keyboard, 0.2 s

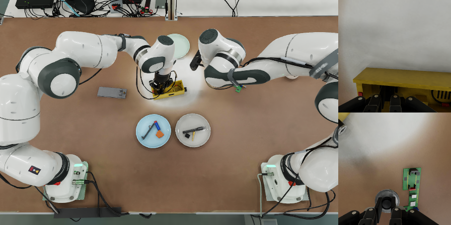R 235 923 539, 27 96 7, 49 -19 85, 19. L -60 1027 524, -11 98 -17, 97 14 21, 12. Camera 1055, -1 94 35, 100 1 0

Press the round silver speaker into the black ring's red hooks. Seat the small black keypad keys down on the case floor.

R> x19 L> a1 x12
